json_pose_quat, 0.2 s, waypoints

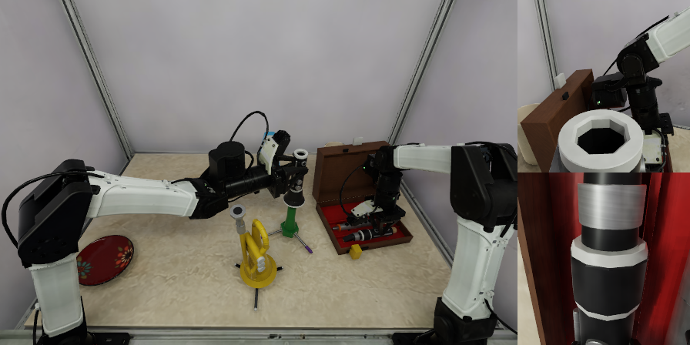R 308 -364 39, -22 -5 -97, 95 22 -22, 27. L 311 -91 279, 40 -92 0, -92 -40 -2, 34. Camera -170 7 659, 77 0 -64, 0 -100 0
{"right": {"position": [0.308, -0.364, 0.039], "rotation": [0.069, -0.617, -0.779, 0.090], "gripper": 0.027}, "left": {"position": [0.311, -0.091, 0.279], "rotation": [0.381, 0.589, -0.394, 0.594], "gripper": 0.034}}

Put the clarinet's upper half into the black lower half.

{"right": {"position": [0.306, -0.363, 0.041], "rotation": [0.074, -0.618, -0.778, 0.089], "gripper": 0.038}, "left": {"gripper": 0.028}}
